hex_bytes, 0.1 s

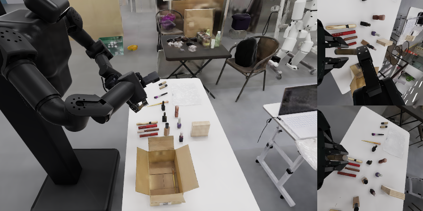R -77 647 797, 24 91 34, 43 22 -88, 18. L -122 688 788, 65 59 -48, -21 -47 -86, 28. Camera 860, 0 64 77, 100 0 0

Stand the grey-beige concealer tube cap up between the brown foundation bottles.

8018057FE800800800FFF7F78058028037F97FBB22
